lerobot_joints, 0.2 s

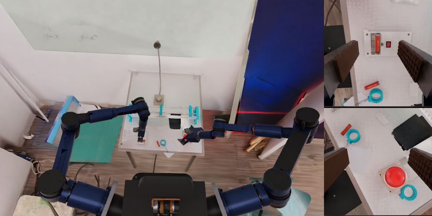R joints -15 39 -109 66 32 27, 402 -120 123, 31 48 -82, 84 -54 0, 75. L joints 5 74 -68 91 -78 27, 405 155 81, 1 14 -99, 100 -6 0, 55. Camera -89 18 1334, 50 0 -87, 1 -100 1
{"right_j1.pos": -15.3, "right_j2.pos": 39.4, "right_j3.pos": -108.8, "right_j4.pos": 65.7, "right_j5.pos": 32.4, "right_j6.pos": 26.6, "right_grip.pos": 99, "left_j1.pos": 4.8, "left_j2.pos": 74.3, "left_j3.pos": -67.8, "left_j4.pos": 90.7, "left_j5.pos": -78.5, "left_j6.pos": 27.4, "left_grip.pos": 73}

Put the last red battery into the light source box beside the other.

{"right_j1.pos": -15.3, "right_j2.pos": 39.4, "right_j3.pos": -108.8, "right_j4.pos": 65.7, "right_j5.pos": 32.4, "right_j6.pos": 26.6, "right_grip.pos": 100, "left_j1.pos": 4.9, "left_j2.pos": 74.6, "left_j3.pos": -67.8, "left_j4.pos": 90.8, "left_j5.pos": -78.0, "left_j6.pos": 26.0, "left_grip.pos": 75}
